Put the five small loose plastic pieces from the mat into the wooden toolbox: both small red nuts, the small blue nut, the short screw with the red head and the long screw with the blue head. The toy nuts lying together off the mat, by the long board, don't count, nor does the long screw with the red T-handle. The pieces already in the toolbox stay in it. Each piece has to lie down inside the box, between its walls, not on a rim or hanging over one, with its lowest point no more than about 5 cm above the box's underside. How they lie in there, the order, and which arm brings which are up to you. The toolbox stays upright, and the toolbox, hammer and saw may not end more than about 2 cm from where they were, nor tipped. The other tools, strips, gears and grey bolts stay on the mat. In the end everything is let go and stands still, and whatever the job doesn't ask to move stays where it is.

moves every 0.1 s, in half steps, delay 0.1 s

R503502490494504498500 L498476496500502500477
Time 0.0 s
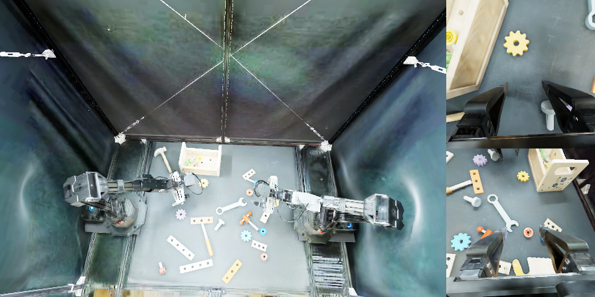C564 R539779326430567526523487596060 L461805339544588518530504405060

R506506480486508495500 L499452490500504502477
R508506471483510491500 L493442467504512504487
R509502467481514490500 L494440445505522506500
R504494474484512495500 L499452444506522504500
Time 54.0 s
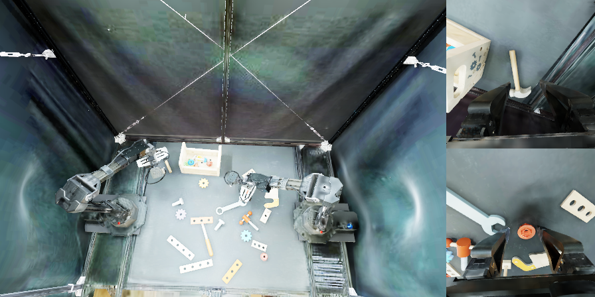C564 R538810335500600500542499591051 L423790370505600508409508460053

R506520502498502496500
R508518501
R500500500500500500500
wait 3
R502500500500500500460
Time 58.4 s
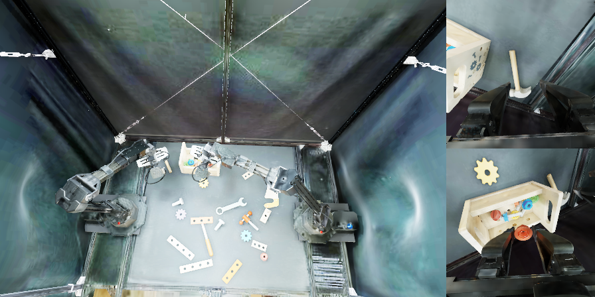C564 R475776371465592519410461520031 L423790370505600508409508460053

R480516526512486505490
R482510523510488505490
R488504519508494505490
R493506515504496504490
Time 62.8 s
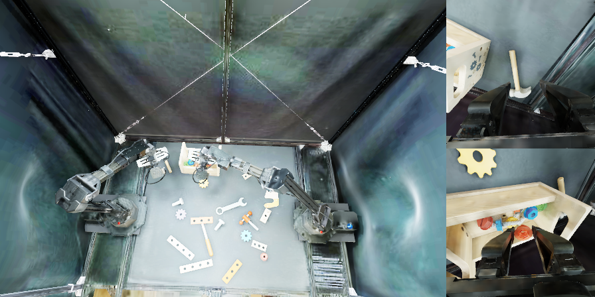C564 R470792376464591521408462506031 L423790370505600508409508460053

R499528490
R497518490498500498514
R497516490498500498511
R497516488498498498509
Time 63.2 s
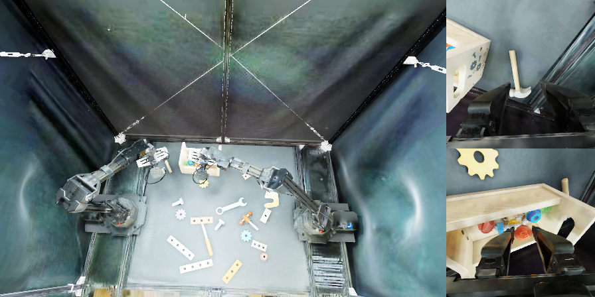C564 R470795376465591520407463506036 L423790370505600508409508460053

R497512488
R497512488
R497512488
R499490488500500500500
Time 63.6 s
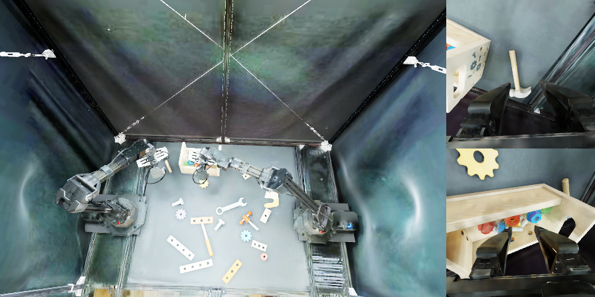C564 R470795376465591520407463506041 L423790370505600508409508460053

R497466488500500504500
R502430480500502506500
R506396474499506508500
R522398452490518503500
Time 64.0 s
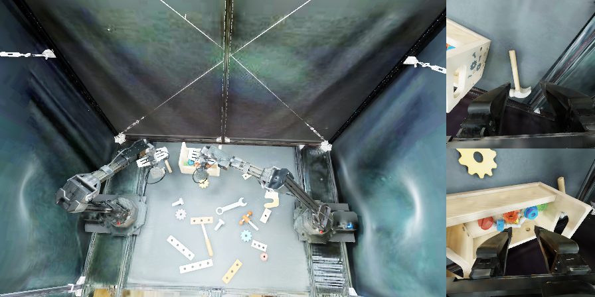C564 R471789375463591521408461508041 L423790370505600508409508460053

R536416433480528496500
R541438419478530494500
R543458415482528497500
R536472431488522499500
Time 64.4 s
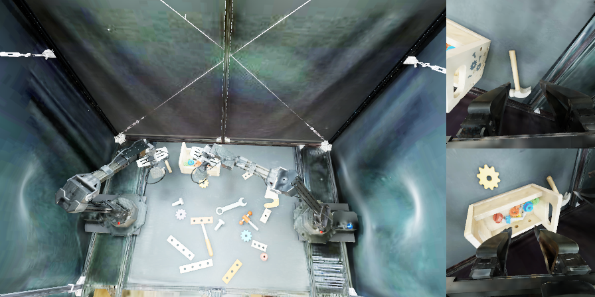C564 R477775367467593518411463528041 L423790370505600508409508460053

R538486431486524499500
R544498427484530499500
R535504441488524499500
R533508436488522499511
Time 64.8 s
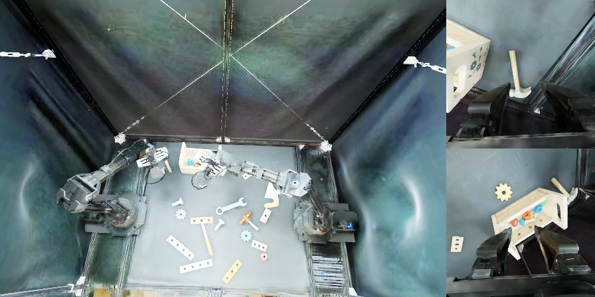C564 R484772357470594516418466546041 L423790370505600508409508460053

R540516429486528499511
R535516439488522499506
R535516435488522499500
R544520431486528499500
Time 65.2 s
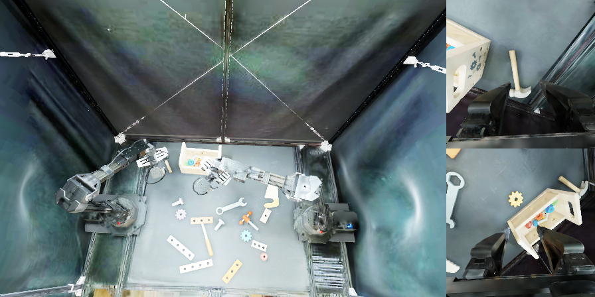C564 R489772347472595514427469560051 L423790370505600508409508460053

R535520439488524499500
R535520435490522497500
R544524431488528497500
R537522441490522497500
